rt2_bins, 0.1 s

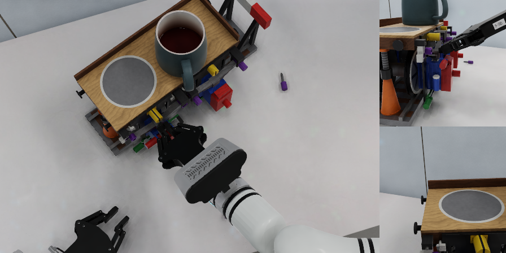R 412 -20 115, 81 33 -47, 38 -93 0, 7. L 302 101 42, 52 -79 -33, -84 -54 -1, 20. Camera 166 10 922, 28 -9 -96, -29 -96 0

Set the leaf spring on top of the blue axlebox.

0 128 128 127 128 128 128 255 128 128 128 128 128 128 174
